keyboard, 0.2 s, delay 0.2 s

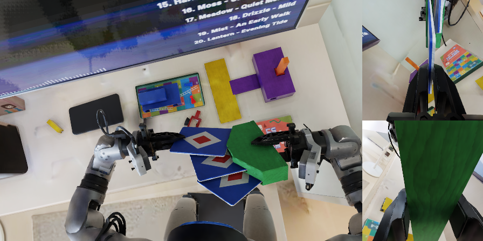R 78 680 63, -99 -1 -11, -7 -69 72, 35. L -84 717 92, 99 -4 10, 10 68 -73, 4. Camera 850, -11 98 18, 99 12 0

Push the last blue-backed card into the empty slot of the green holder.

R> x35 L> d5 r1 s1 x4
